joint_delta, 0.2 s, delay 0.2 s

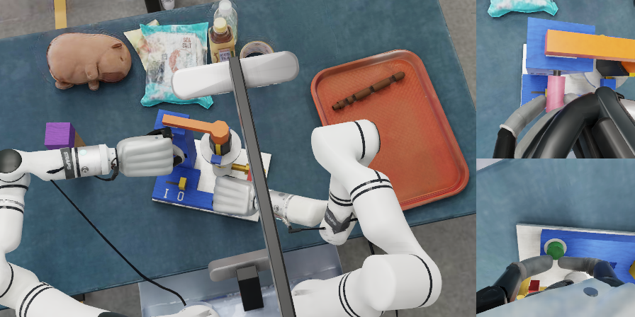R joints 86 -99 -26 -106 -47 76 -56, 289 -22 60, 13 -4 -99, 33 94 1, 5, tips 4 100 114, -12 108 146, -14 79 83, -30 81 74, -49 81 77. L joints -37 -87 -74 -57 29 -83 150, 386 103 252, 31 -31 -90, -36 -91 19, 16, tips 3 94 119, 26 112 142, 27 71 84, 38 79 72, 51 86 60. Camera -53 46 1417, 31 -7 -95, -22 -98 0

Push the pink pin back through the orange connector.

R500500500500500500500499t500500501i500500500m500500500r500500500 L493498500510500498501484t500500500i500500500l500500500
